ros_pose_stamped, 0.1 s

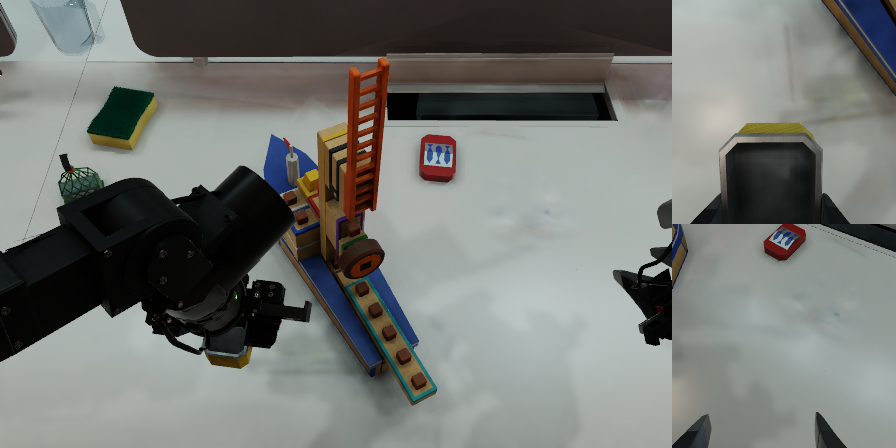R 323 -306 189, 65 40 -64, 53 -85 1, 51. L 268 105 156, 27 -2 -96, -11 -99 -1, 45. Camera -3 -8 719, 57 2 -82, 3 -100 0
right_pose: {position: {x: 0.3230, y: -0.3061, z: 0.1888}, orientation: {x: -0.871, y: -0.251, z: -0.406, w: 0.112}}
right_gripper: {position: 0.0507}
left_pose: {position: {x: 0.2682, y: 0.1054, z: 0.1562}, orientation: {x: 0.989, y: -0.053, z: 0.137, w: 0.002}}
left_gripper: {position: 0.0453}

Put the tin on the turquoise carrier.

right_pose: {position: {x: 0.3230, y: -0.3062, z: 0.1890}, orientation: {x: -0.871, y: -0.251, z: -0.407, w: 0.112}}
right_gripper: {position: 0.0519}
left_pose: {position: {x: 0.2569, y: 0.0744, z: 0.1674}, orientation: {x: 0.980, y: -0.147, z: 0.132, w: 0.019}}
left_gripper: {position: 0.0000}
